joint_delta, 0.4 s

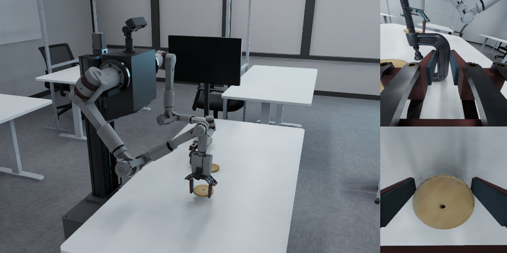R joints 136 -79 -99 -79 12 124 101, 508 -339 32, -1 -7 -100, -100 9 0, 78. L joints -84 -85 116 -104 -82 67 69, 354 -9 61, -2 -99 -11, -98 0 19, 21. Camera 954 -1671 865, -33 88 -34, 94 35 0

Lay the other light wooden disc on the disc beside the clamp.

R542434422557544471326488 L495506509490521498473479
